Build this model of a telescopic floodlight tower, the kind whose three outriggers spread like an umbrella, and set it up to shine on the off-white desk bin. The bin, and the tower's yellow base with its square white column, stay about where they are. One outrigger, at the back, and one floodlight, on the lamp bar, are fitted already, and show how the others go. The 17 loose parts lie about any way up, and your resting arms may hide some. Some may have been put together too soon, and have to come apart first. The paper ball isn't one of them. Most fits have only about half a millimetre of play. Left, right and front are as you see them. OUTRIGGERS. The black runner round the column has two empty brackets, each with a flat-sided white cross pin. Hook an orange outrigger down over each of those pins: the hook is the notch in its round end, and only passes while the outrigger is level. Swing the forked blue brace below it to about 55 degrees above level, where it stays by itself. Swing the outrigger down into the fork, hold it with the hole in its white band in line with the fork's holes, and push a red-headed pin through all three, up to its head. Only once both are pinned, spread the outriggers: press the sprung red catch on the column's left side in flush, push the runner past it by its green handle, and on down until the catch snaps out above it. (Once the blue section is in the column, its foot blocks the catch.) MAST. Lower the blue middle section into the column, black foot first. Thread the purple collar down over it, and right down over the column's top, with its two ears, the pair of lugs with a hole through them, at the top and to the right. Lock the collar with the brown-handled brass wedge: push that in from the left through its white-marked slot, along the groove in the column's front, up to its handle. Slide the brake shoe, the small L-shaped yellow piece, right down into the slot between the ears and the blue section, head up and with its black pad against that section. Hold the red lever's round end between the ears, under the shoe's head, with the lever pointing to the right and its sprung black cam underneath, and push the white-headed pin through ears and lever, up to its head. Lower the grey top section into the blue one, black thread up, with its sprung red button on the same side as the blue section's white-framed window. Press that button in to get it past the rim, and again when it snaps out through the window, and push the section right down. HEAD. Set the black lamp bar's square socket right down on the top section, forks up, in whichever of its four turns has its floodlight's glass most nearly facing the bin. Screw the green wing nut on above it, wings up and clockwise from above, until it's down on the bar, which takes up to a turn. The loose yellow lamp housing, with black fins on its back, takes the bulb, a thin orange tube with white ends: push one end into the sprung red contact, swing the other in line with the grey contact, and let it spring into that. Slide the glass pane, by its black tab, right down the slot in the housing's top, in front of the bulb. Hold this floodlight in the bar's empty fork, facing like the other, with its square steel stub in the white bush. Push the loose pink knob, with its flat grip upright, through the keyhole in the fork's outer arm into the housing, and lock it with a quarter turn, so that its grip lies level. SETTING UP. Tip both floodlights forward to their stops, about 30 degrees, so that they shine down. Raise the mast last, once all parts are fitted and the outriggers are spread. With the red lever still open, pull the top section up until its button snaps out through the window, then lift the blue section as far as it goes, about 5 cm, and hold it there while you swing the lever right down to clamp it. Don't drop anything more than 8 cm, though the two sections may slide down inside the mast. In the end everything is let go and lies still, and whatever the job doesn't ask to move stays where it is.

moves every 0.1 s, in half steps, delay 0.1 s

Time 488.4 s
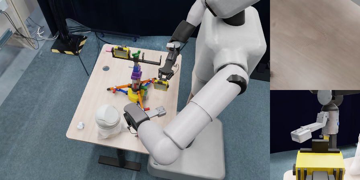C553 R541724439465504406407513535022e602659531 L511771379514598511540505408030e526654314

R516460555502496504490 L495472508520506499490
R512456559500496504490 L497474510522510500490
R512458557500496506490 L495476510522510502490
R507446563502496506490 L499464516526510500490
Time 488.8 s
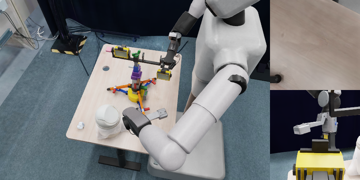C553 R544716451468503405406510532022e604649535 L512766381516595526534519408030e530650309

R507432571502496506490 L502450522532512500490
R489420569503496508490 L502436528534512501490
R480416559503494508490 L506430531532514500490
R453416533501494508490 L503422536534514503490
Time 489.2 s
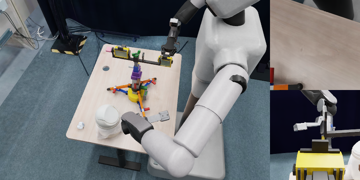C553 R544703462471502404405507529022e607639537 L514756386520587544526538411030e533647305

R437420509501494508490 L505418538534514501490e526492478
R439436487499496508490 L505422534530512500490e521496482
R447456478499496508490 L508432533526510500490
R458470475500496506490 L508442527522508500490
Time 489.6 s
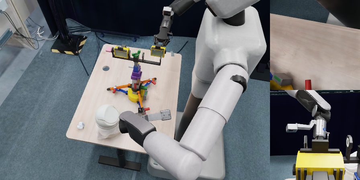C553 R532689463475502403403503525022e607635537 L516739395527574562517560422030e537645301

R472480476 L506440529522508502490
R486490477 L506434531524510502490
R492494477 L504436530522510502490
R495494486 L504438528522510502490
